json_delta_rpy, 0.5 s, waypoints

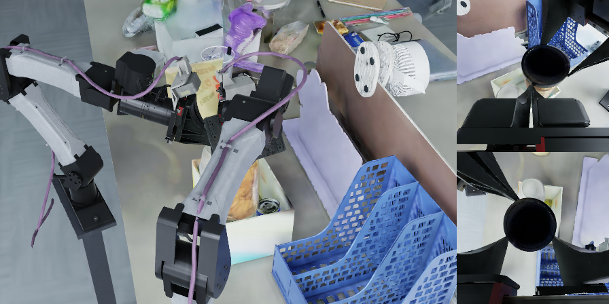R 254 -20 288, 10 73 -68, 99 -11 4, 85. L 235 63 277, 75 -62 -24, -63 -77 0, 0. Camera -184 -772 1034, 37 67 -65, 88 -48 0

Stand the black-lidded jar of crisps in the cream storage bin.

{"right": {"position": {"x": -28.3, "y": 18.1, "z": -0.6}, "rotation": {"roll": 5.9, "pitch": 4.4, "yaw": 6.6}, "grip": 0.92}, "left": {"position": {"x": -15.7, "y": -18.3, "z": -0.5}, "rotation": {"roll": -4.0, "pitch": 0.1, "yaw": -5.4}}}
